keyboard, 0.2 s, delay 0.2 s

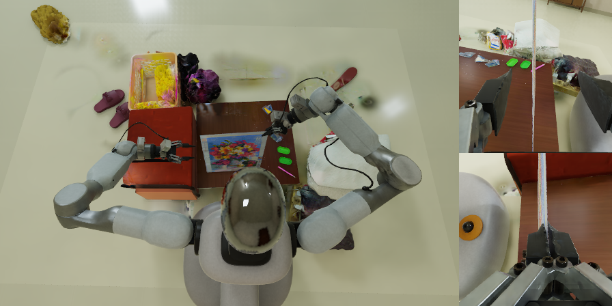R 150 1003 415, -67 72 -18, -7 18 98, 2. L -169 1088 364, 98 21 5, 9 -17 -98, 60. Camera 1401, 0 95 31, 100 0 0

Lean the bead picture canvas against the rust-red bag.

R> f1 x2
